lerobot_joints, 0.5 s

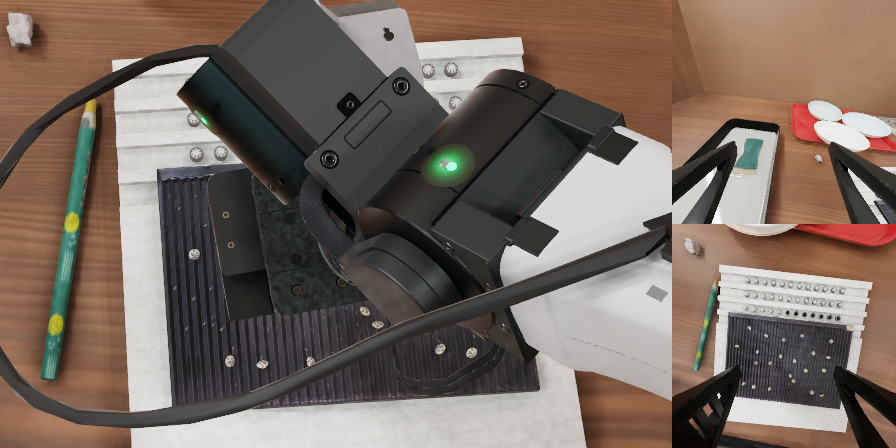R joints 49 85 54 -44 13 35, 226 -43 95, 34 6 -94, 21 -98 1, 95. L joints 5 2 1 -5 3 -5, 243 265 178, 100 5 -9, 6 -99 11, 95. Camera 4 8 730, 33 -7 -94, 1 -100 7
{"right_j1.pos": 49.4, "right_j2.pos": 84.6, "right_j3.pos": 54.4, "right_j4.pos": -43.6, "right_j5.pos": 12.6, "right_j6.pos": 34.7, "right_grip.pos": 100, "left_j1.pos": 4.7, "left_j2.pos": 1.7, "left_j3.pos": 1.4, "left_j4.pos": -4.8, "left_j5.pos": 2.7, "left_j6.pos": -5.4, "left_grip.pos": 100}

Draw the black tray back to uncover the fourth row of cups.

{"right_j1.pos": 46.3, "right_j2.pos": 89.4, "right_j3.pos": 59.2, "right_j4.pos": -45.5, "right_j5.pos": 10.1, "right_j6.pos": 33.9, "right_grip.pos": 100, "left_j1.pos": 4.7, "left_j2.pos": 1.7, "left_j3.pos": 1.4, "left_j4.pos": -4.8, "left_j5.pos": 2.7, "left_j6.pos": -5.4, "left_grip.pos": 100}
